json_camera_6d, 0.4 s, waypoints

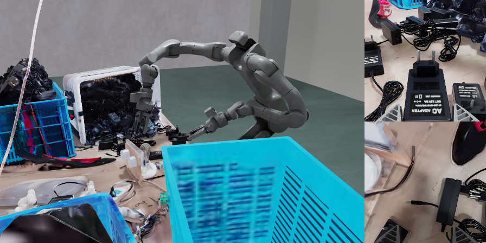R -235 49 1880, -15 99 1, -73 -11 68, 55. L 45 86 1982, -87 47 18, 1 -35 94, 54. Camera 843, 0 -94 -34
{"right": {"position": [-0.235, 0.049, 1.880], "rotation": [-0.670, -0.093, -0.737, -0.728, -0.111, 0.676], "gripper": 0.055}, "left": {"position": [0.045, 0.086, 1.982], "rotation": [-0.502, -0.812, -0.299, 0.005, -0.348, 0.938], "gripper": 0.054}}

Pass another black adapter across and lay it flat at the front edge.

{"right": {"position": [-0.252, 0.058, 1.884], "rotation": [-0.668, -0.090, -0.739, -0.718, -0.185, 0.671], "gripper": 0.057}, "left": {"position": [0.045, 0.118, 1.992], "rotation": [-0.500, -0.813, -0.299, 0.001, -0.346, 0.938], "gripper": 0.013}}
